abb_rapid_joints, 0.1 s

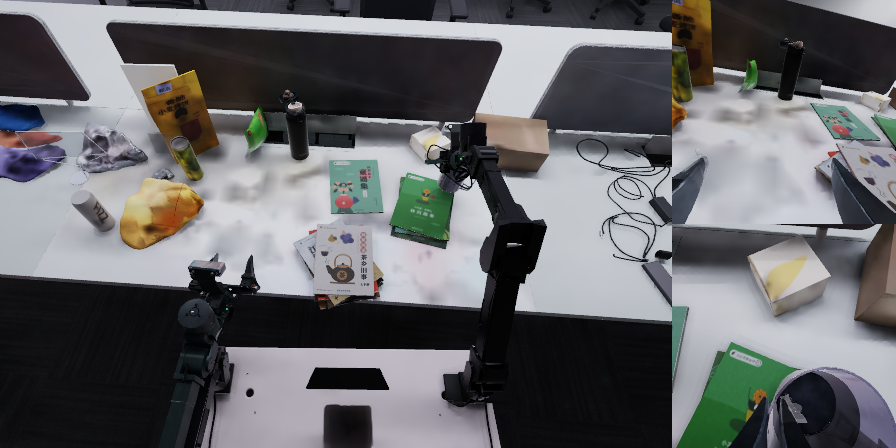R joints 1 127 117 -39 -2 -2, 592 -283 151, 64 6 -77, 8 -100 -1, 10. L joints -3 1 1 -1 4 -9, 242 281 168, 99 -12 -4, -11 -98 18, 88. Camera -166 26 978, 54 1 -84, 3 -100 1
T_ROB_R: MoveAbsJ [0.6,127.2,116.6,-38.6,-2.1,-2.3], vmax, fine, tool0;
T_ROB_R: g_MoveTo 10.2;
T_ROB_L: MoveAbsJ [-3.4,1.2,1.0,-1.5,4.3,-9.4], vmax, fine, tool0;
T_ROB_L: g_MoveTo 88.2;

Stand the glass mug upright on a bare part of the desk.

T_ROB_R: MoveAbsJ [-3.3,129.6,119.5,-39.6,-3.0,-3.5], vmax, fine, tool0;
T_ROB_R: g_MoveTo 0.0;
